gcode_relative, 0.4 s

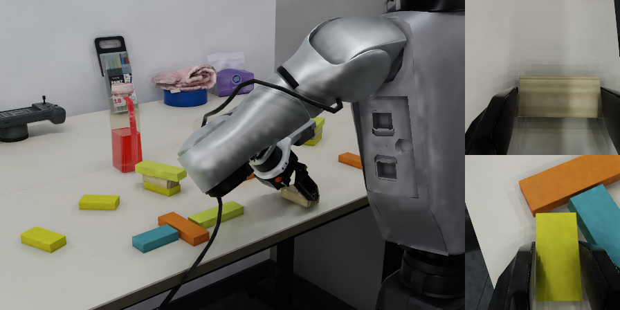R 196 -255 13, 28 65 -71, 92 -40 -1, 29. L 197 8 21, 2 -70 -71, -100 -3 0, 59. Camera -393 630 386, 73 -60 -34, -63 -77 0

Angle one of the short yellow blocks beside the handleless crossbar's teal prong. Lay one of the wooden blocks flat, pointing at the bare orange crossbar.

T1 G91 G1 X0.4 Y-0.7 Z0.8 A0.0 B0.0 C0.0 S0.0
T2 G91 G1 X-0.4 Y0.2 Z0.2 A0.0 B0.0 C0.0 S18.5
